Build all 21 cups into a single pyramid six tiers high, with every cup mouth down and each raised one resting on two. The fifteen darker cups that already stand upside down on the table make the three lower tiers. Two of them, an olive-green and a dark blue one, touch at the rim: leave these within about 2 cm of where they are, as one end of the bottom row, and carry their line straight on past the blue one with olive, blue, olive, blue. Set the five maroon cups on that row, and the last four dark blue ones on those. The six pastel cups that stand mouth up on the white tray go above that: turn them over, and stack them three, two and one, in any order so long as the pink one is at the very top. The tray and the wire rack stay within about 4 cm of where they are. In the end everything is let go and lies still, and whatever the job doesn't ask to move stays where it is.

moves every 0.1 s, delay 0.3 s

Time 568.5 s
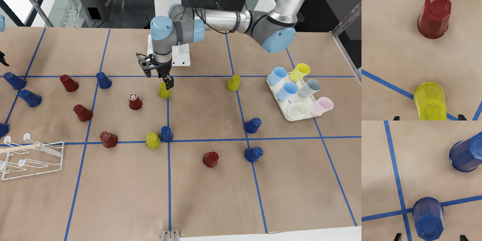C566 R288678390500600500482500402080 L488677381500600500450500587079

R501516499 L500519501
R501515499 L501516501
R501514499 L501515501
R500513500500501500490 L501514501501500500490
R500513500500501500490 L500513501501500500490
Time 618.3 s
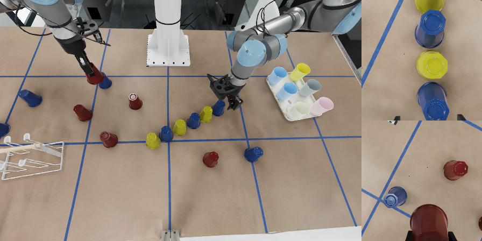C566 R413643370500600500548500412055 L562673350500600500452500588078

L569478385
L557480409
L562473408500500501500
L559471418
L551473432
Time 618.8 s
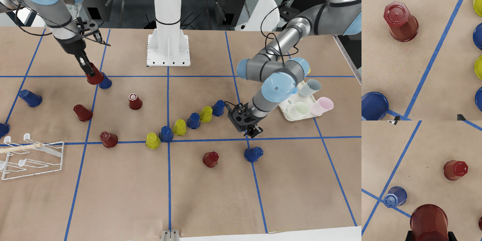C566 R413643370500600500548500412055 L577672317502600500452501588078

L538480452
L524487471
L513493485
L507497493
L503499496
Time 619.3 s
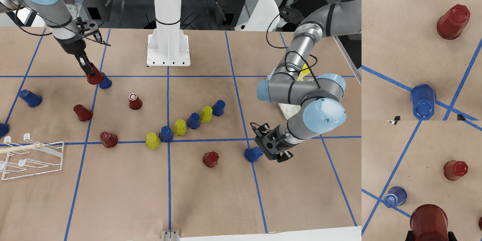C566 R413643370500600500548500412055 L593664293501600500452500588078

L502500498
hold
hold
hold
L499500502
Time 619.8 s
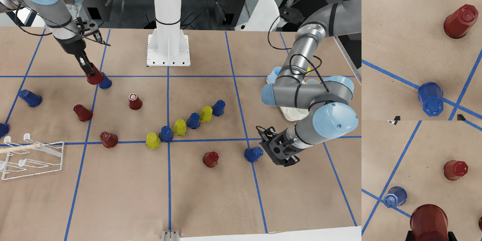C566 R413643370500600500548500412055 L595663291501600500452500588078

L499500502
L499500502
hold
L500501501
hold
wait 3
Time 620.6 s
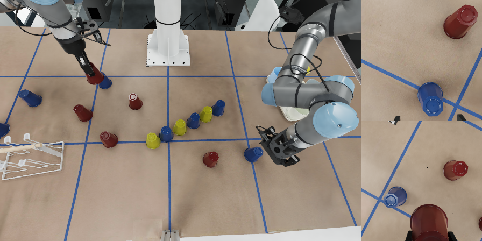C566 R413643370500600500548500412054 L595662291501600500452500588078

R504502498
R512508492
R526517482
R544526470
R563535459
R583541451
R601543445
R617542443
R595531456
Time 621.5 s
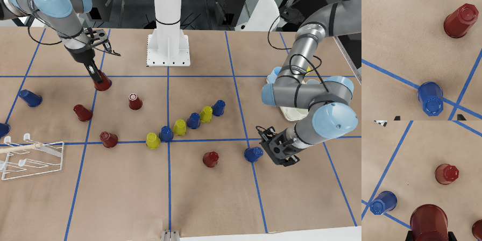C566 R423649363500600500548500412054 L595663291501600500452500588078

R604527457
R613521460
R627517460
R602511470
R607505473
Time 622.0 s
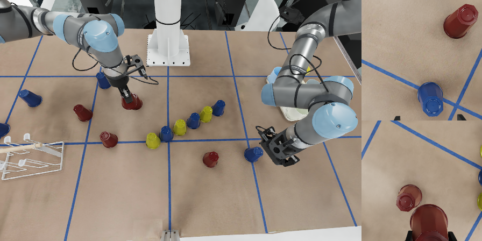C566 R455661346500600500548500412054 L595663291501600500452500588078

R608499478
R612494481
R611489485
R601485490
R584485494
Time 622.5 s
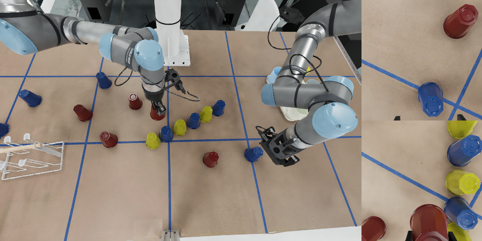C566 R486664337500600500548500412054 L595663291501600500452500588078

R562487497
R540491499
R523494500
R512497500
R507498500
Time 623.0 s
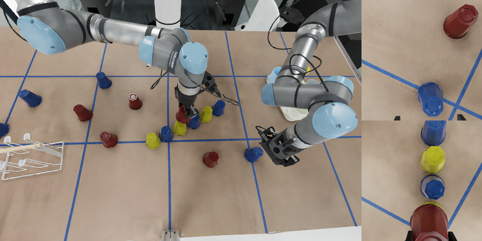C566 R513660333500600500548500412054 L595663291501600500452500588078

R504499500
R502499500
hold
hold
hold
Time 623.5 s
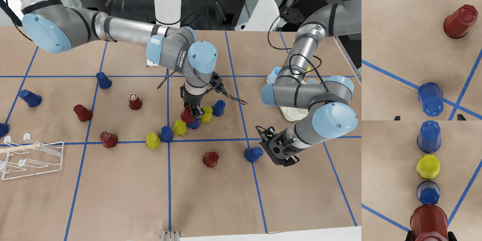C566 R517659333500600500548500412054 L595663291501600500452500588078

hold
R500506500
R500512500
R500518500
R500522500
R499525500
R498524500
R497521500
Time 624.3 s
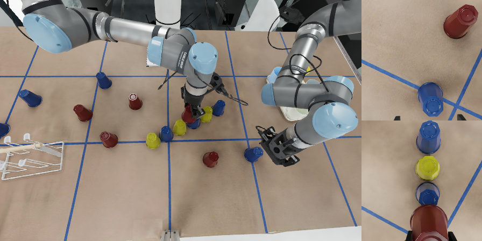C566 R518661333500600500548500412054 L595663291501600500452500588078

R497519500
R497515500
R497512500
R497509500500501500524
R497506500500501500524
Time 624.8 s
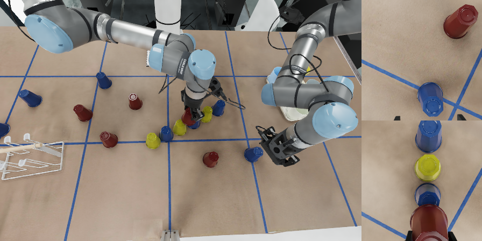C566 R519667333500600500548500412054 L595663291501600500452500588078

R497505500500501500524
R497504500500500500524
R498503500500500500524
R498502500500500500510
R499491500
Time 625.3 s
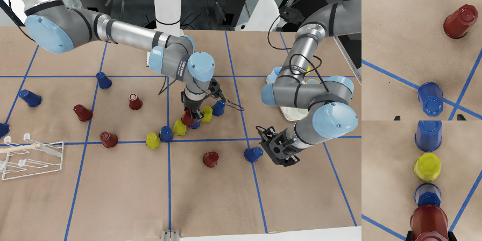C566 R518669333500600500548500412061 L595663291501600500452500588078

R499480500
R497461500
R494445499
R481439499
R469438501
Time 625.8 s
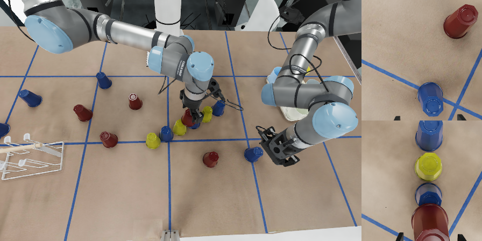C566 R518668333500600500548500412078 L595663291501600500452500588078

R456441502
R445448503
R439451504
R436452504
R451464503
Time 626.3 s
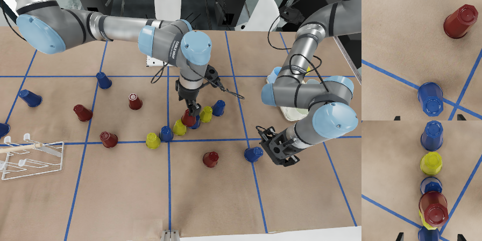C566 R510650334500600500548500412078 L595663291501600500452500588078

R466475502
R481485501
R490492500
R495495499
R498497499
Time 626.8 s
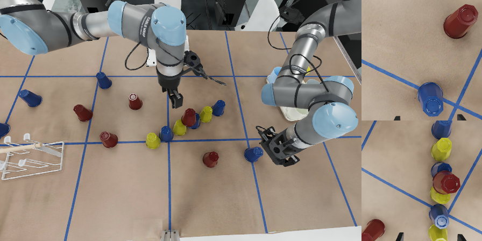C566 R496640335500600500548500412078 L595663291501600500452500588078

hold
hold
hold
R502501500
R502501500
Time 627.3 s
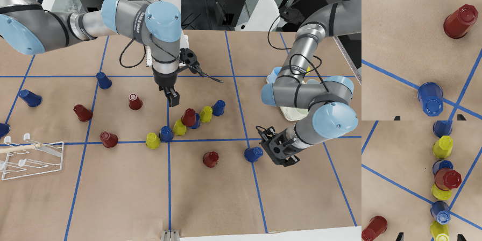C566 R494638335500600500548500412078 L595663291501600500452500588078

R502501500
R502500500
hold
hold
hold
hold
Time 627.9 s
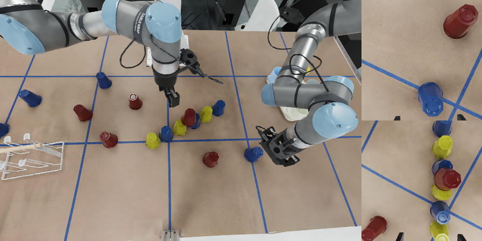C566 R494638335500600500548500412078 L595663291501600500452500588078

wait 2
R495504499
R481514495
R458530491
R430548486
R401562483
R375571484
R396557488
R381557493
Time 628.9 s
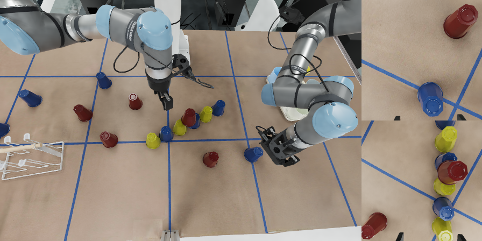C566 R486645334500600500548500412078 L595663291501600500452500588078

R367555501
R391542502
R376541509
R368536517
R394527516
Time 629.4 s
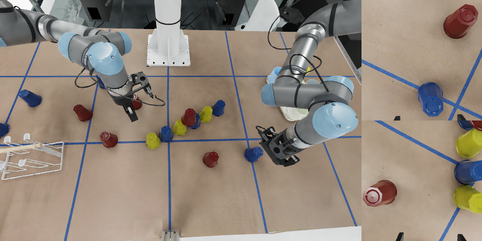C566 R451663331500600500548500412078 L595663291501600500452500588078

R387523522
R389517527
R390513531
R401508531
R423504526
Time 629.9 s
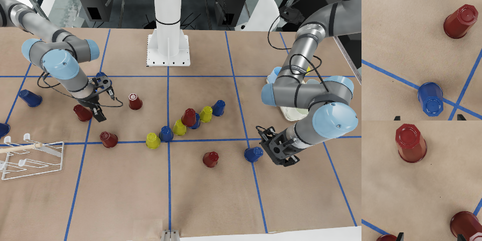C566 R413675337500600500548500412078 L595663291501600500452500588078

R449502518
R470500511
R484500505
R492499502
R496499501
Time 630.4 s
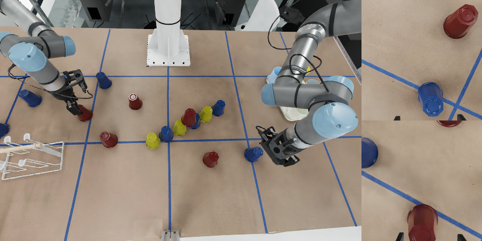C566 R390677345500600500548500412078 L595663291501600500452500588078

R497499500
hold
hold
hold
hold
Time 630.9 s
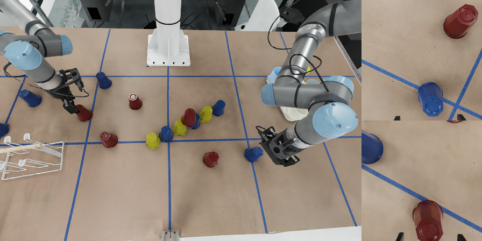C566 R388677346500600500548500412078 L595663291501600500452500588078

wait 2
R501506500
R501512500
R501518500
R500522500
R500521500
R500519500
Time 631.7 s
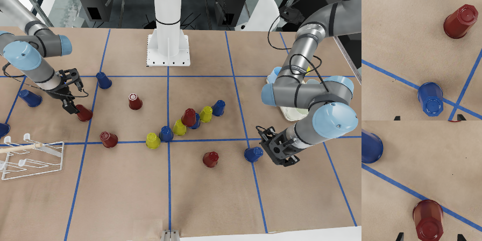C566 R387677345500600500548500412078 L595663291501600500452500588078

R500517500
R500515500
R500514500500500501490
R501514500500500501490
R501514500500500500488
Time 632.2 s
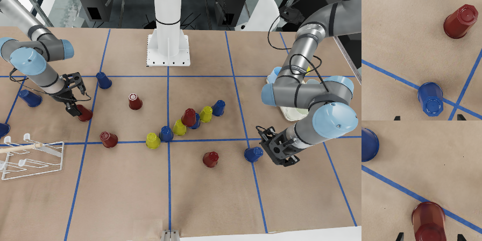C566 R387683345500600500548500412078 L595663291501600500452500588078

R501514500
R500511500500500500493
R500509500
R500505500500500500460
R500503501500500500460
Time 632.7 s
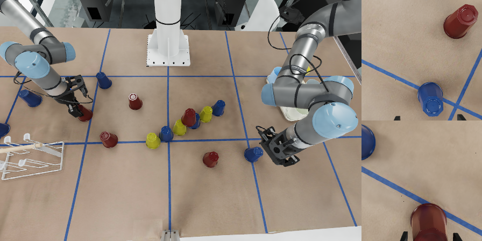C566 R387687345500600500548500412067 L595663291501600500452500588078

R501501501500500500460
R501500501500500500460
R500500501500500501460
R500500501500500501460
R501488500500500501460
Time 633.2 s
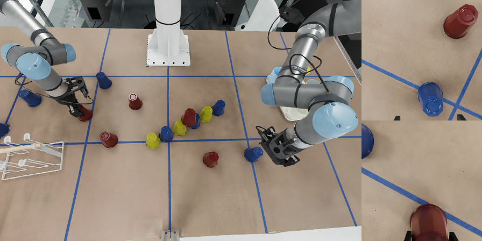C566 R387688345500600500548500412054 L595663291501600500452500588078

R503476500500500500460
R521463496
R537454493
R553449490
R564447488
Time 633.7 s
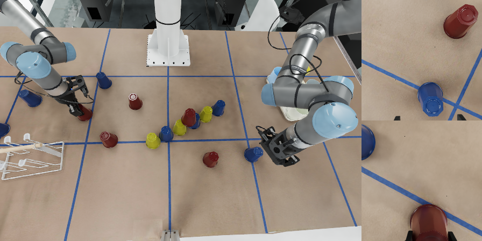C566 R388686346500600500548500412054 L595663291501600500452500588078

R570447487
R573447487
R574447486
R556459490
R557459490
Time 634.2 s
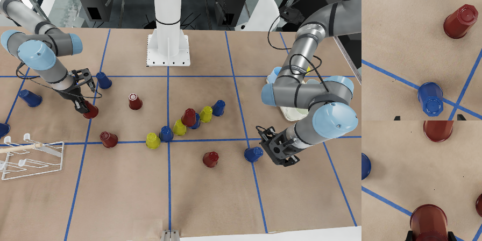C566 R403672342500600500548500412054 L595663291501600500452500588078

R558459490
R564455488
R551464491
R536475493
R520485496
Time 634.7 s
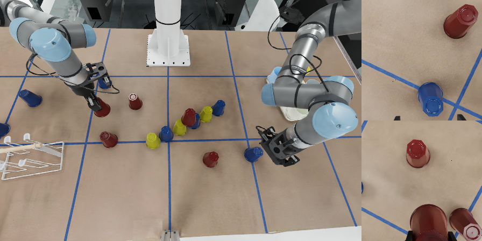C566 R422658338500600500548500412054 L595663291501600500452500588078

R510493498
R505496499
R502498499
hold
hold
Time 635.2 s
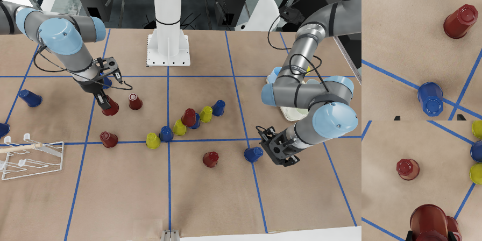C566 R432651336500600500548500412054 L595663291501600500452500588078

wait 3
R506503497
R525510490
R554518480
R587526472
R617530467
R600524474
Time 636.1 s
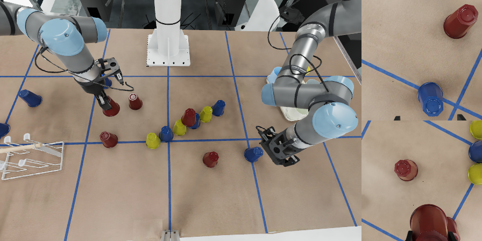C566 R435651335500600500548500412054 L595663291501600500452500588078

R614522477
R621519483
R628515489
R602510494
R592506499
